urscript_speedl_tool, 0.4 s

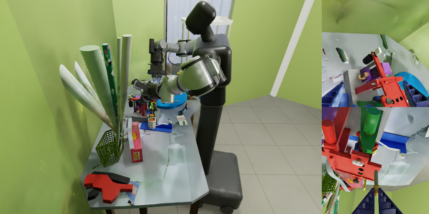R -30 634 1183, -4 82 -57, 99 8 6, 7. L -123 588 996, -60 44 66, 36 -59 72, 82. Camera 886, 0 57 82, 100 0 0

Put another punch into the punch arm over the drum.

speedl(in_tool([-0.026, -0.017, 0.031, -0.02, -0.31, 0.19]), a=5) # right
rq_move(255) # right
speedl(in_tool([0.000, 0.000, 0.000, 0.00, 0.00, 0.00]), a=5) # left
rq_move(52) # left
